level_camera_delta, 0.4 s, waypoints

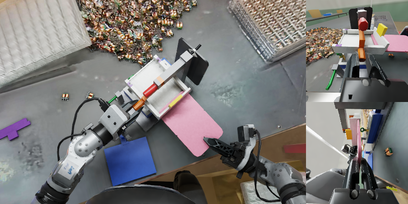R 138 638 87, -88 -8 47, -5 100 8, 5. L -39 613 171, 69 26 68, 68 10 -73, 16. Camera 718, 0 96 28, 100 0 0

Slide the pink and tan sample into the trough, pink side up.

R491498510500499501495 L500500500500500500484
